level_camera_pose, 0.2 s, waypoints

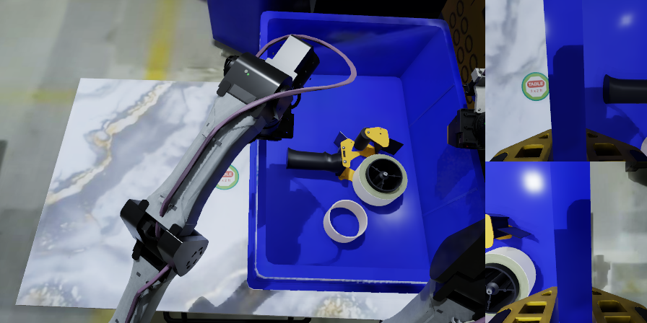R 426 637 390, 1 93 36, 100 1 -5, 16. L 41 622 400, 2 93 36, 100 0 -5, 15. Camera 871, 1 88 47, 100 -1 0
R607659347501593536600501495016 L510656350502593536600500495015

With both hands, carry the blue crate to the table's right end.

R605659347499593536600503496000 L509657350498593536600503496000
